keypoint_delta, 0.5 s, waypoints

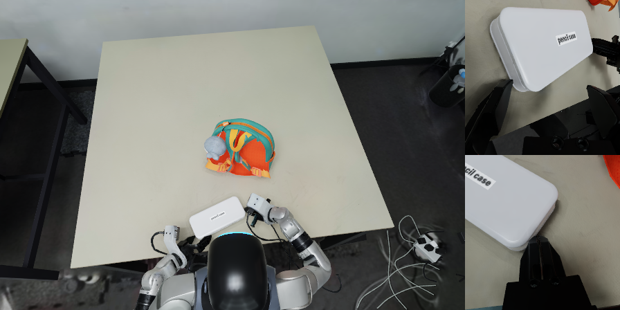R 51 986 269, -70 63 33, 42 0 91, 0. L -113 962 162, 54 51 66, 74 -67 -9, 82. Camera 1004, 0 89 45, 100 0 0

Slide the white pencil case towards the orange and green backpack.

R497500456489496467483496469 L493515420480410531548470509
